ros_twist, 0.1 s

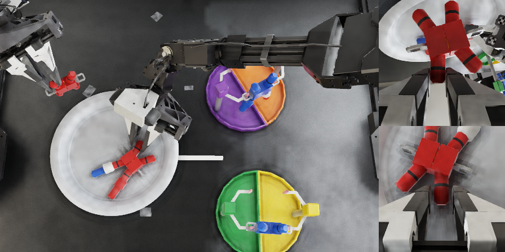R 31 102 20, -60 36 -72, 51 86 1, 19. L 120 250 133, -51 -44 -74, 42 -87 23, 13. Camera -160 2 802, 28 0 -96, 0 -100 0

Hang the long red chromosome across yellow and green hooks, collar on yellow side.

right_twist: {linear: {x: -0.001, y: -0.004, z: -0.004}, angular: {x: 0.00, y: 0.00, z: 0.00}}
right_gripper: {position: 0.019}
left_twist: {linear: {x: -0.015, y: -0.018, z: -0.025}, angular: {x: -0.22, y: 0.40, z: 0.10}}
left_gripper: {position: 0.000}
